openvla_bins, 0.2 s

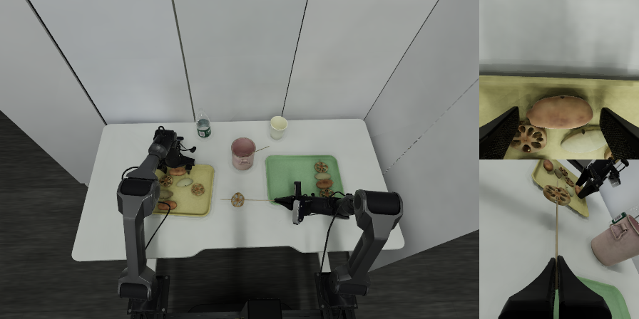R 141 151 1035, -88 -6 48, 1 -99 -10, 1. L -253 44 1139, -1 53 85, 100 4 -1, 87. Camera 1034, 2 -50 -86

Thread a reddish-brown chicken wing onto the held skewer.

128 128 128 128 128 128 0 128 129 130 128 128 128 227
